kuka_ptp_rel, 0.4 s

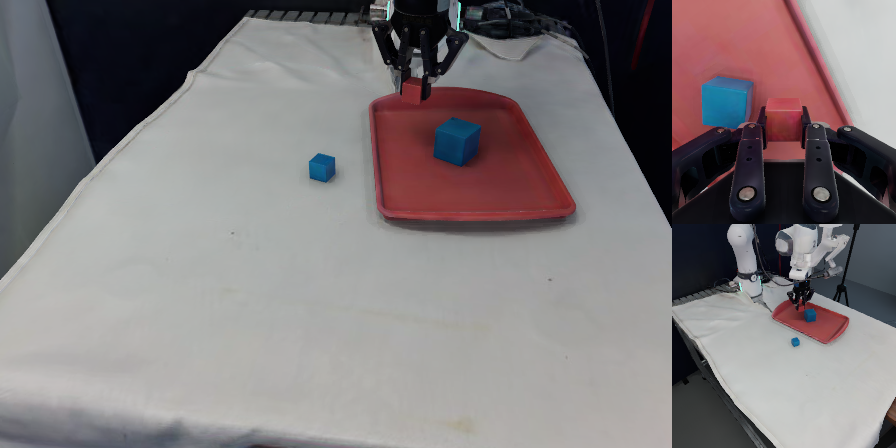R joints 41 0 -41 -152 0 152 21, 423 0 104, 0 0 -100, -37 -93 0, 29. Camera 1215 9 447, -79 -13 -60, -15 99 -2

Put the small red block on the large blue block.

PTP_REL {A1 2.86, A2 2.43, A3 3.29, A4 2.20, A5 2.94, A6 -0.22, A7 3.92}
GRIP(0.0)
